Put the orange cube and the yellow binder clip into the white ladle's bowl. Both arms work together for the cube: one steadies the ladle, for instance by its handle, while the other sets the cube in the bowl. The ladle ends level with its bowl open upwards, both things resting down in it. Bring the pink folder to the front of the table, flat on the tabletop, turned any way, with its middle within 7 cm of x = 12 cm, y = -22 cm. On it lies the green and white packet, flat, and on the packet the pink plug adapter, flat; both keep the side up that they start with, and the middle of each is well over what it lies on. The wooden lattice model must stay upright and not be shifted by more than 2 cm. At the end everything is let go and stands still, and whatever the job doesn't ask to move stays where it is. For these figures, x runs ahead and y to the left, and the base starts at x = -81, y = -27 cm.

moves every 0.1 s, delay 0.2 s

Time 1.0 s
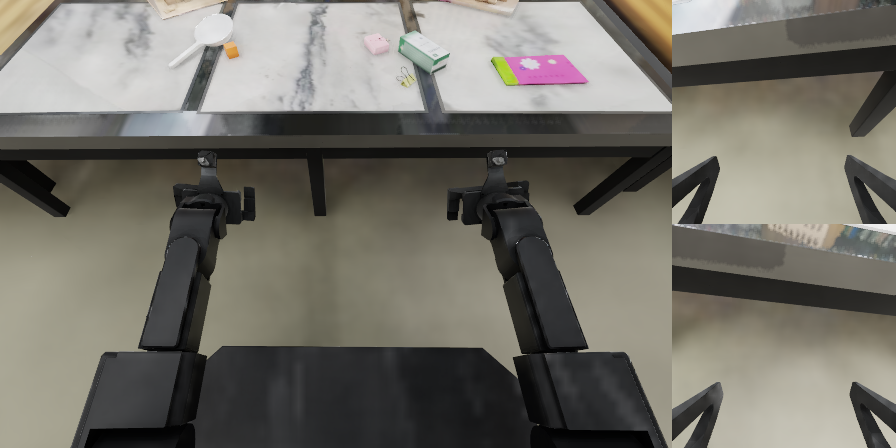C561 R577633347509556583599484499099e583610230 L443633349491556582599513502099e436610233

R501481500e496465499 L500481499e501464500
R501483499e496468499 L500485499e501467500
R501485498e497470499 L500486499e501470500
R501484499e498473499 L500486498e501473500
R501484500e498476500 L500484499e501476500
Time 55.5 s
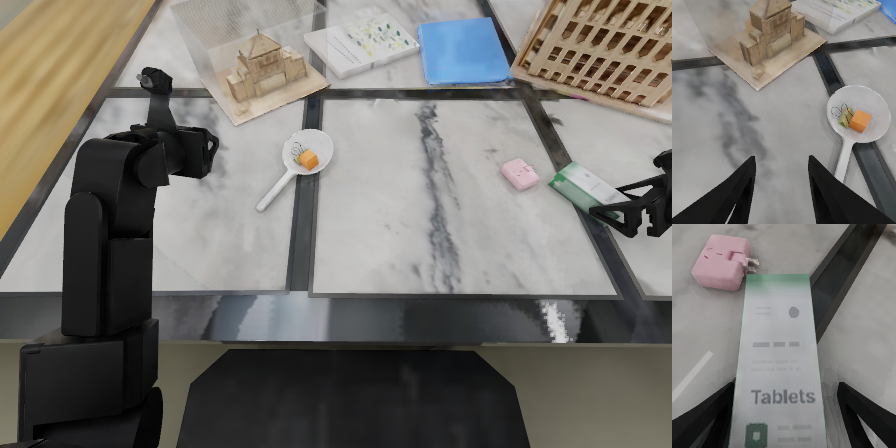C560 R630624336460569561583499556076e634559242 L442592346515556581598500482041e422602239

R496499502501499500490
R498499502500500500490
R498499501500500500490
R499499501501500500490
R499499500500500500490
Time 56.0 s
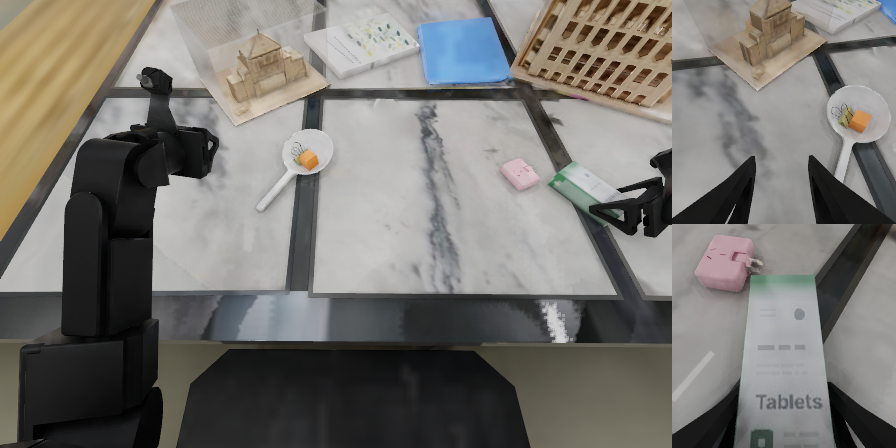C560 R629624336459569560583500556056e634560242 L442592346515556581598500482041e422602239

R500499500500500500490
R500499500500500500490
R500499499500500500490
R500499500500500500495
R500500499500500500495
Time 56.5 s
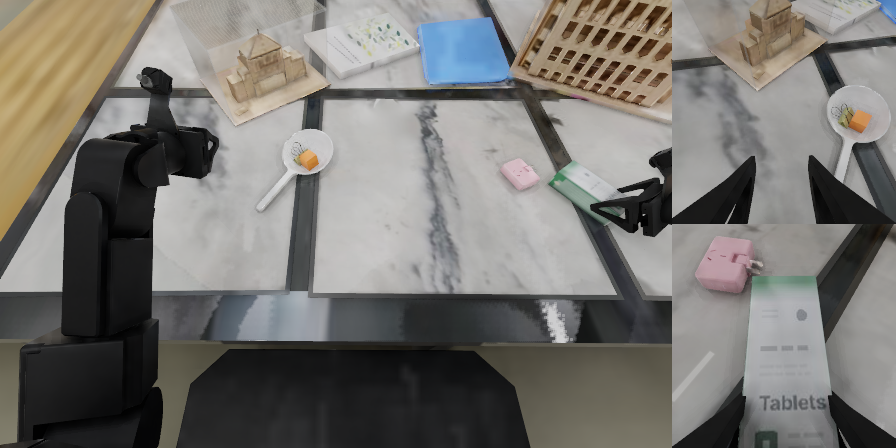C560 R629624337459568560583500556047e634560242 L442592346515556581598500482041e422602239

R501500499500500500495
R501500499500500500505
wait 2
R502489499
R503479499
R509474500501502500500
R520477497501505499500
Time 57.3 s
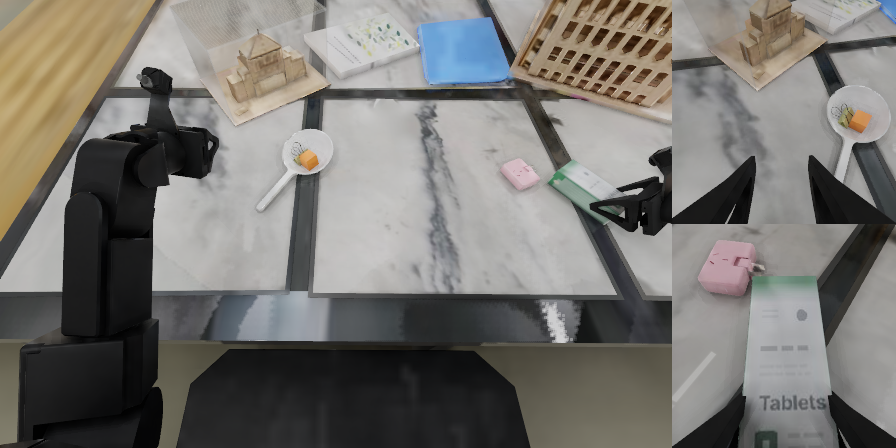C560 R627621337458568560582501557048e635559240 L442592346515556581598500482041e422602239

R529486493500515498500
R532492491499522499500
R535496486499524499500
R541495490500526499500
R545494490501527499500
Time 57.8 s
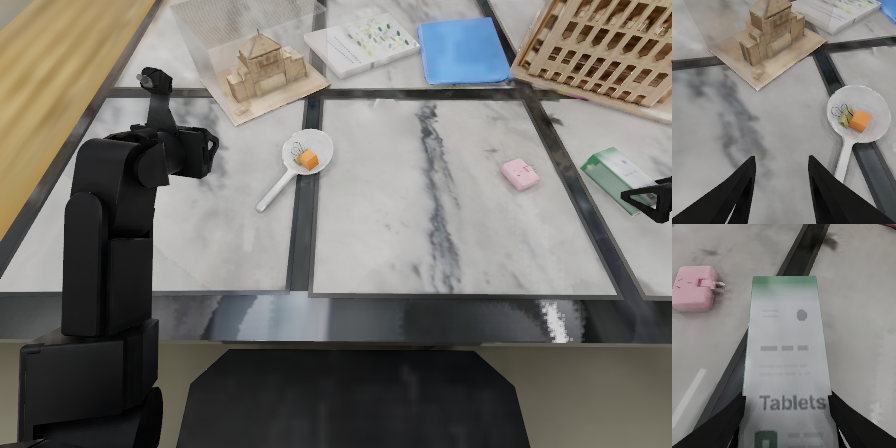C560 R642616335479568570596501528048e637558232 L442592346515556581598500482041e422602239

R545493491501527499500
R543496490501528500500
R540498491501527501500
R539501490501527502500
R543499491501528501500
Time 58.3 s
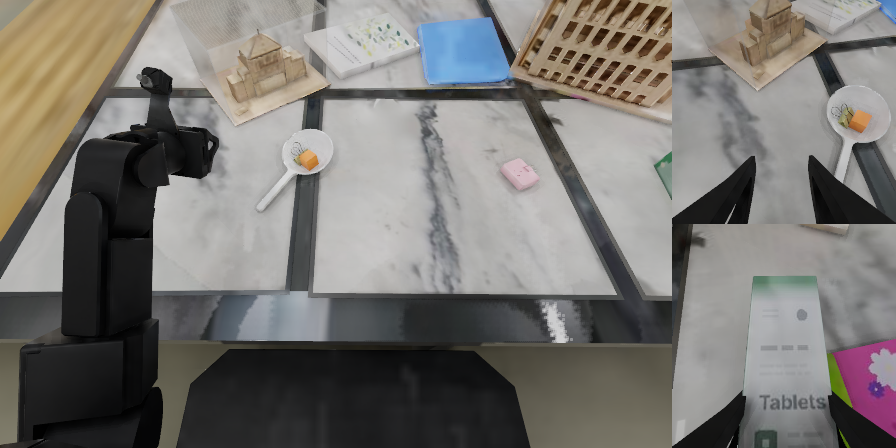C560 R667614330519568571597498476048e636561226 L442592346515556581598500482041e422602239

R545498492501529500500
R546496494501529500500e490514521
R543495495501526501500
R540498494502525501500
R531499494500519500500
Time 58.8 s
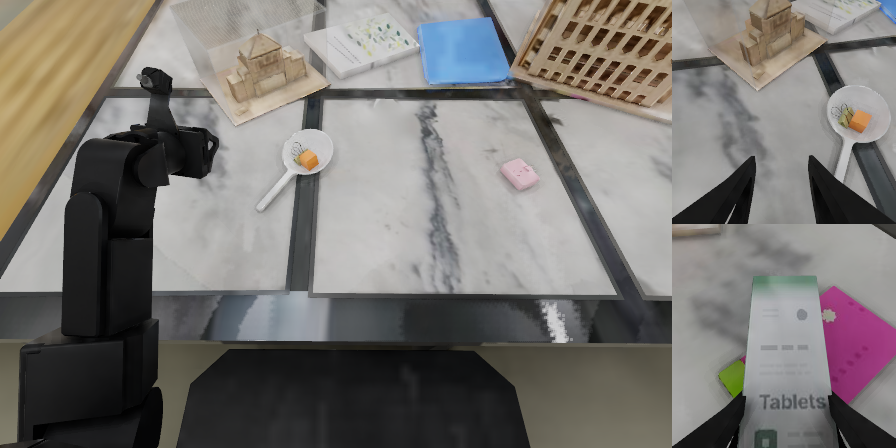C560 R689614325550568553574499432048e632566230 L442592346515556581598500482041e422602239

R520502496500513501500
R509502499500506501500
R503502500
hold
hold
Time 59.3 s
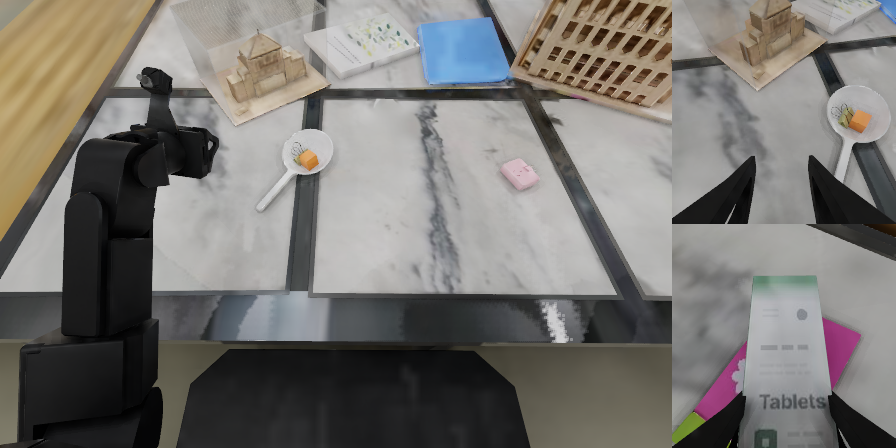C560 R698614323559568543558500419048e631567238 L442592346515556581598500482041e422602239

hold
hold
hold
hold
hold
hold
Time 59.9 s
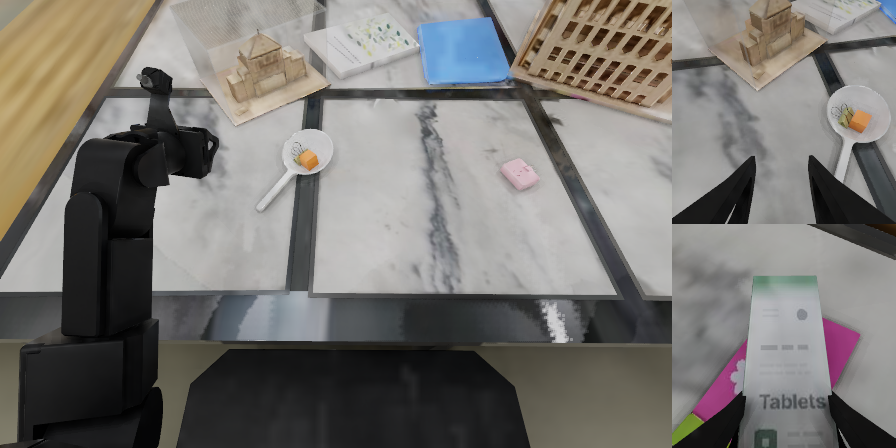C560 R698614323559568542558500419048e630567239 L442592346515556581598500482041e422602239

R503505501
R506510503
R506514501
R504515499
R503515498
R501514499
R500508499500500500515
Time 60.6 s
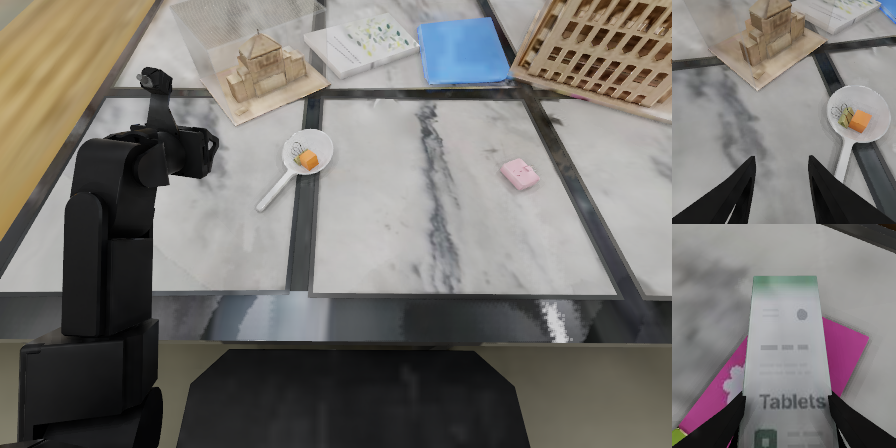C560 R701620324560568543558500419048e630567242 L442592346515556581598500482041e422602239

R500503498499500500515
R500500498499500499510
R501499499
hold
hold
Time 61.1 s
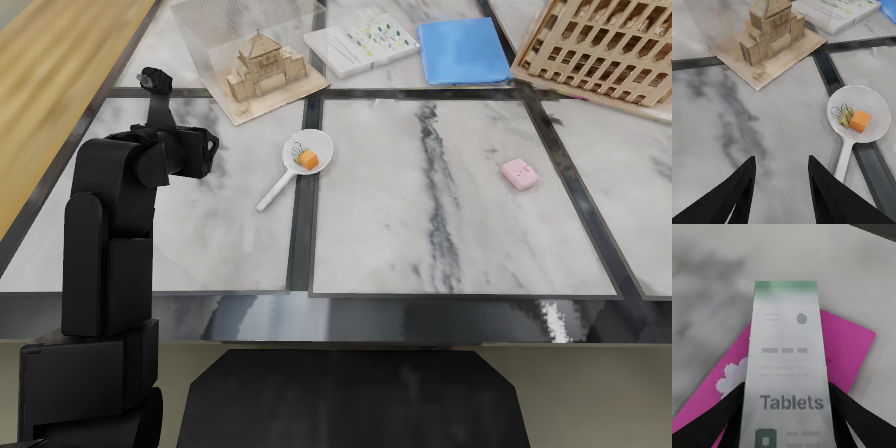C560 R701622324560568542558499419060e629568243 L442592346515556581598500482041e422602239

R500507499
R500515499
R499522498
R499523498
R500514498
R498512494498501502500
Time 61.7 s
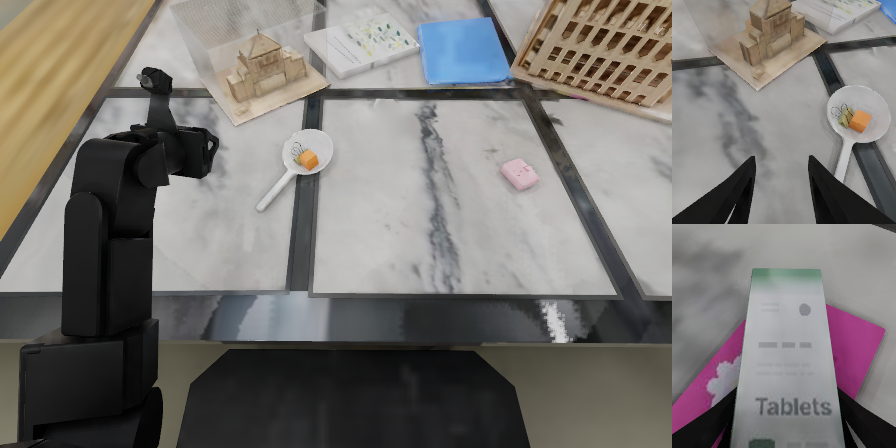C560 R701625325561566544559499419060e628568245 L442592346515556581598500482041e422602239

R496511494
R497509496
R496509496
R497509496
R496508496
R497508496
R486508496499501502495
R475508495499501502495
R456508497499498500495
R444508498500497501495
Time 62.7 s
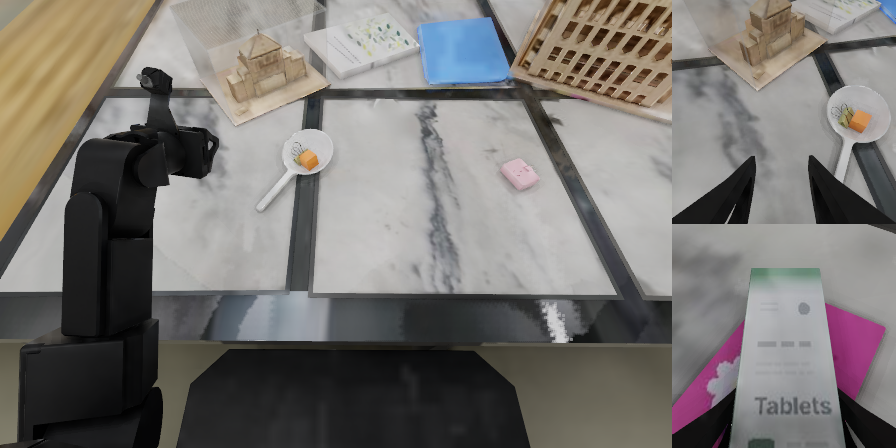C560 R699626324562566542556499417057e627570244 L442592346515556581598500482041e422602239

R436508501500496501495
R435508500500496502495
R435509500500496502495
R437508498499496502495
R435509498499496502508
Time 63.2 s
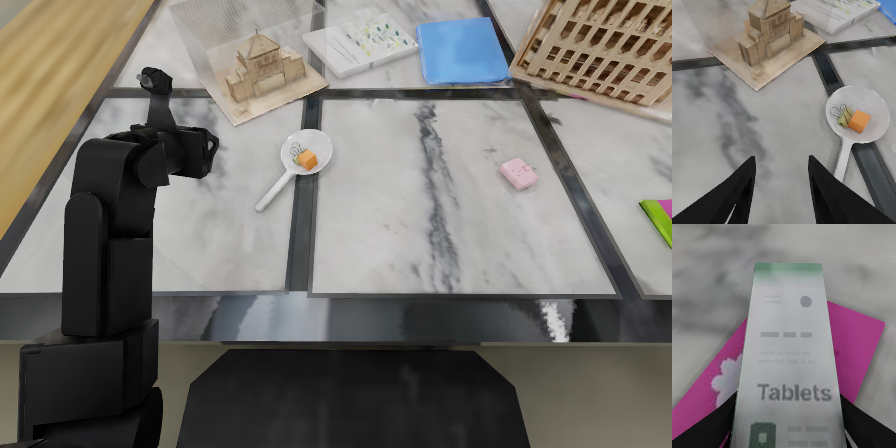C560 R676626323563566542556500417054e620581234 L442592346515556581598500482041e422602239

R435508497499496502500e477521487
R435509497499496502500
R436510497500497503500
R437508496499497502500
R437509494498497502500
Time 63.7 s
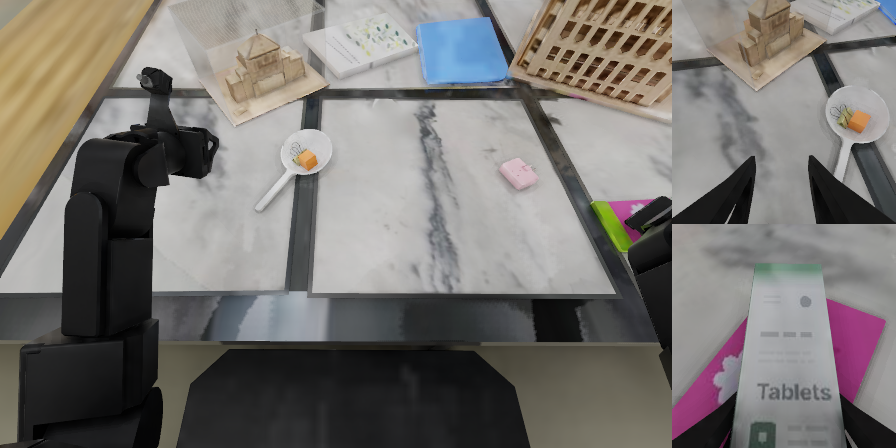C559 R651626320563565542555500417054e612590228 L444592345515556581598500482041e423603238

R436509495498496502500
R438509494498497502500
R438509494498497503500
R438509494498497503500
R439509494498497502500e472514501
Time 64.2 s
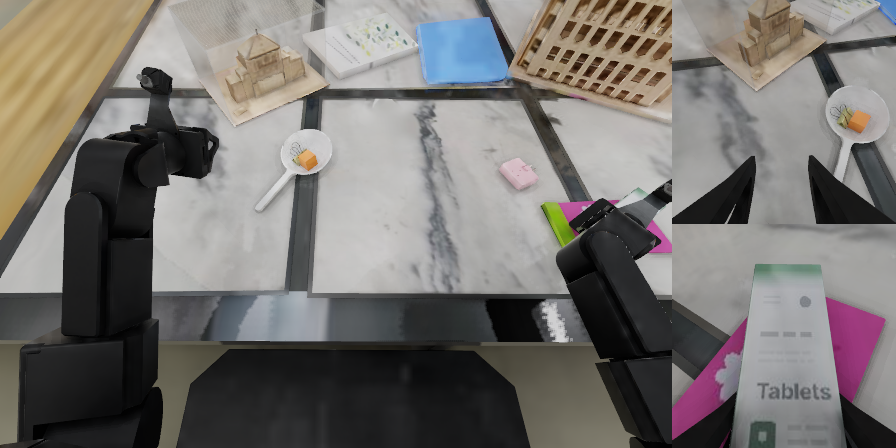C559 R625626319564564542555500417054e601597229 L444592345515556581598500482041e423603238

R438510495498497503500e467515502
R438510495498497504500
R440510495497497503500
R439510495497498503500
R439510496497498503500e448515497
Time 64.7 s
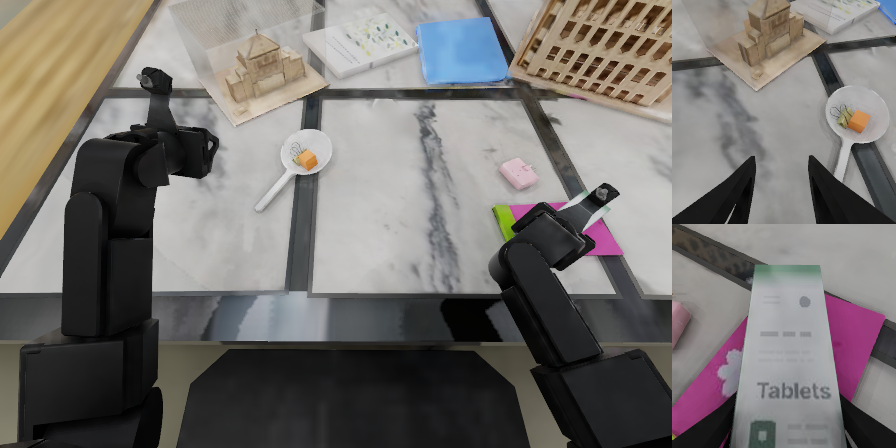C559 R599626317564564543556500417054e586604231 L444592345515556581598500482041e423603238

R442510496497498503500e441515493
R445511491497500504500
R453510489497500501500
R453510490497500500500
R460511492496499501500e463501494
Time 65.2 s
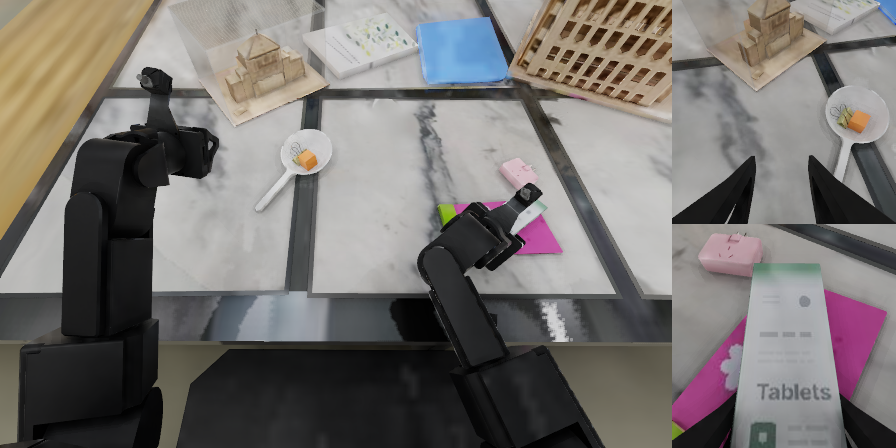C559 R572626318563564544557501418054e564609233 L444592345515556581598500482041e423603238

R471511492496499502500e473500494
R490511491496501501500
R501510491497500500500
R504510491497500500500
R505510491497501500500
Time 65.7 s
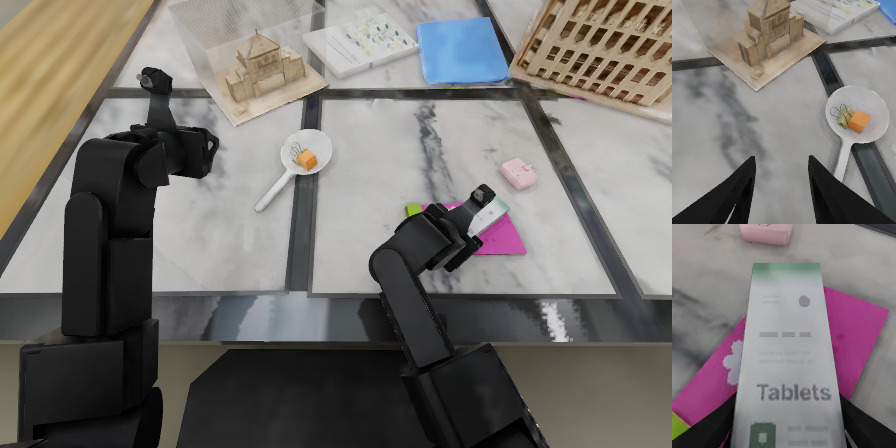C559 R558626318561565545558501419054e552609233 L444592345515556581598500482041e423603238

R505510491497501500500
R505510491497501500500
R505510491496501500500
R505510491496500500500
R504510492497500500500
R504510492
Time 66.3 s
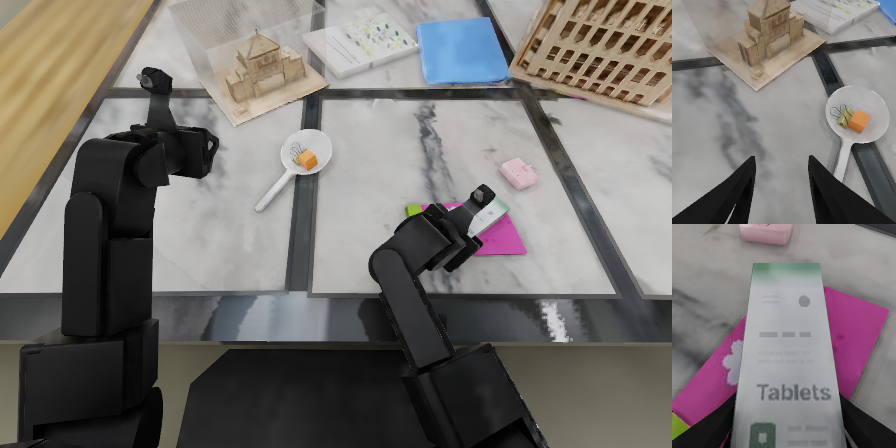C559 R558626318561565544558501419054e552609233 L444592345515556581598500482041e423603238

R503508493497501500514
R501505494498500500509
R498502496499500500517
R497499497499500500511
R498483497499500500512
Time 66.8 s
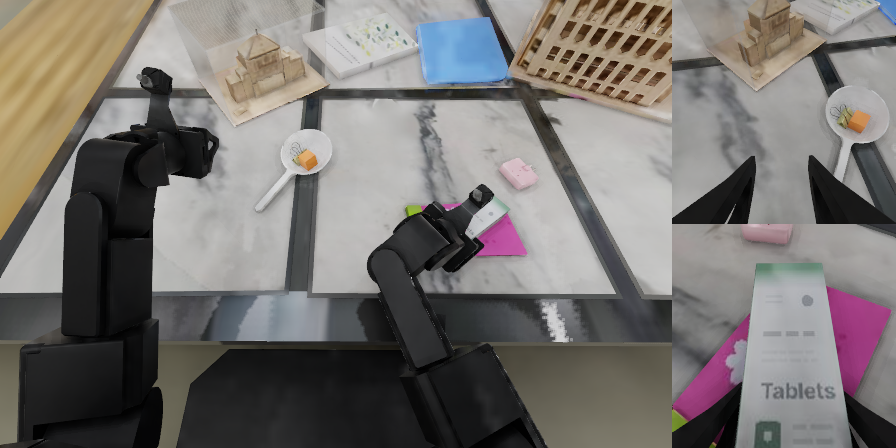C559 R557626318561565545558501419066e550609233 L444592345515556581598500482041e423603238

R502469497500501500506
R508458500503503501509
R511451503504502500506
R522463514504504501507
R521478513504505501505e511498518 Le499499501
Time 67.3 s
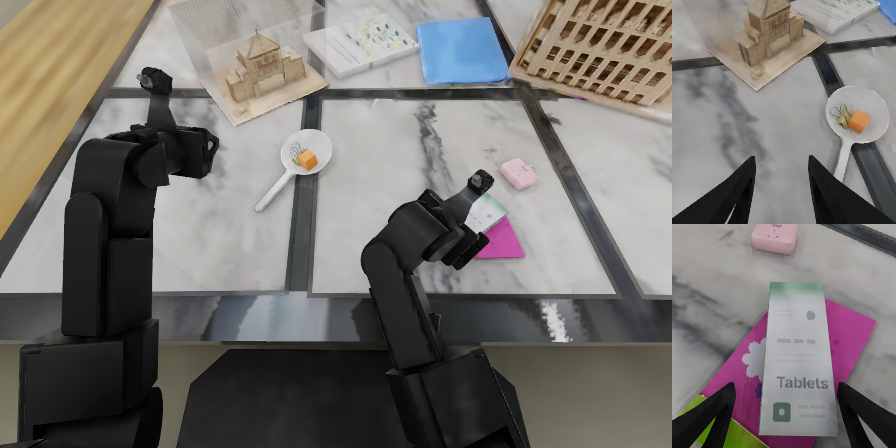C559 R554615316560568542560497420081e545609233 L444592345515556581598500482041e423603238

R516486511504503499500e519499517 Le499499501
R522488515502503497500
R538493532501506498506
R553492549502509499506
R561494553502510498508e526486553
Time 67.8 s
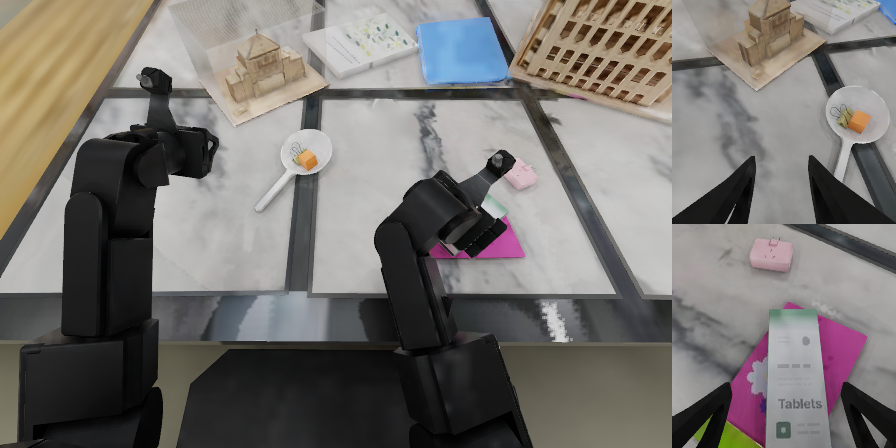C559 R562611326559571539554500416088e549606243 L444592345515556581598500482041e423603238

R560498549501510498506e524483549
R552501542499509500507
R550497540499508498505
R543495529500507498500
R532495520500505498500
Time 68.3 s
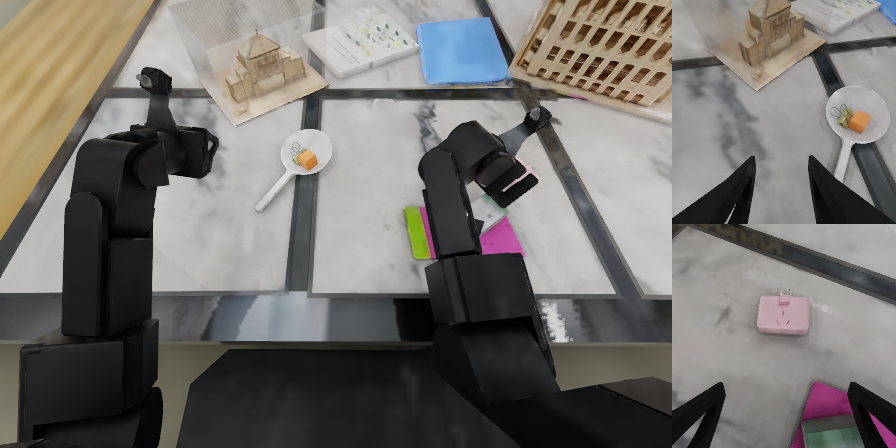C559 R582613346563571531544501410097e556601261 L444592345515556581598500482041e423603238

R520495509501504499500
R515493503501503498500
R513491502502502498500
R513491502502502499500
R513490502502502498500
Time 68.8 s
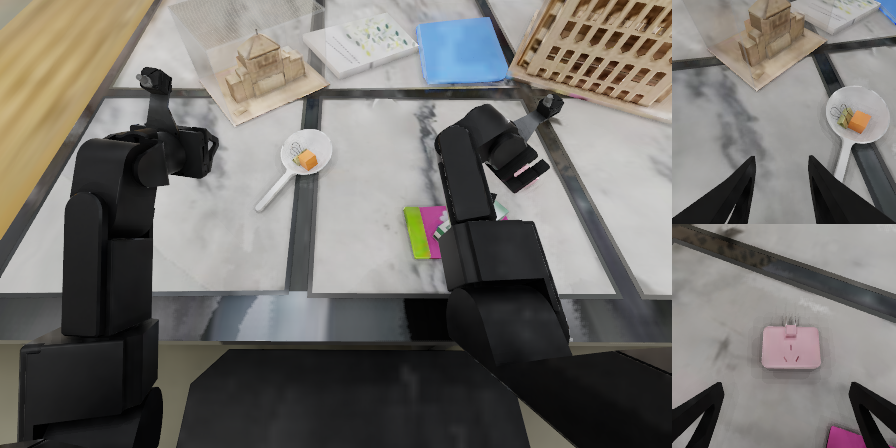C559 R587614350564572528541499409097e560597269 L444592345515556581598500482041e423603238

R513489502503502498500
R510491502
R506493502
R502496501
R501497501
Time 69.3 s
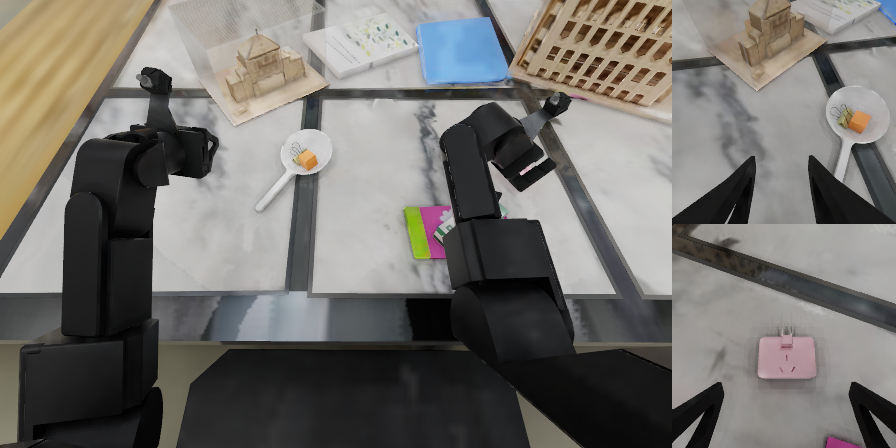C559 R590613351565570528540499408097e561597269 L444592345515556581598500482041e423603238

R501498500
hold
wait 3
R505507501
R509515502
R513520502498499500500
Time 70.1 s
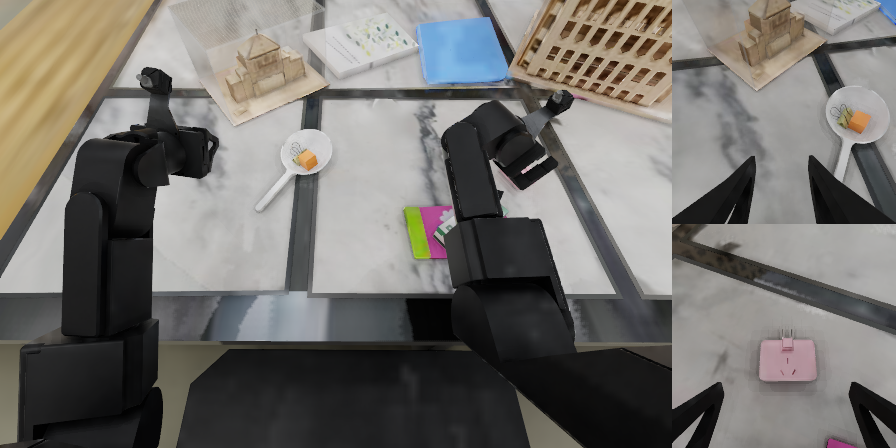C559 R590613352565570529540501408097e562597269 L444592345515556581598500482041e423603238

R513526501497499500500
R511522501
R507519500e508497502
R506516502e508497503
R509512504
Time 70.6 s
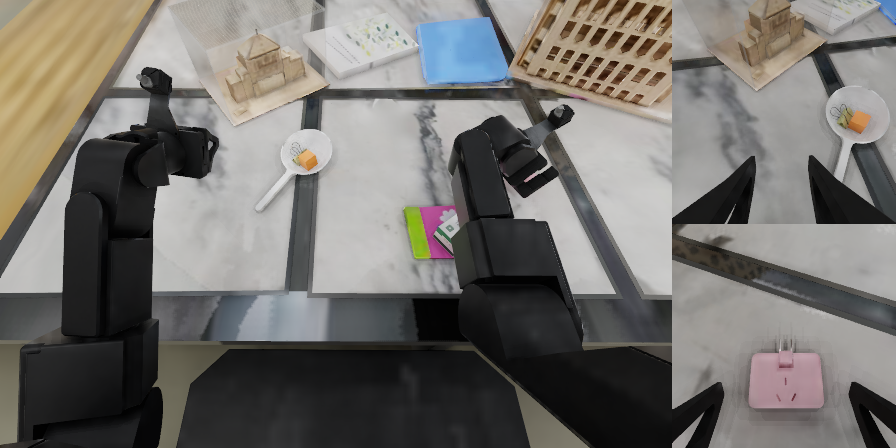C559 R596622353564571529540502408097e564596269 L444592345515556581598500482041e423603238

R503510503
R500509501
R499506501499499501495
R498504500499499501495
R497502500499500500490
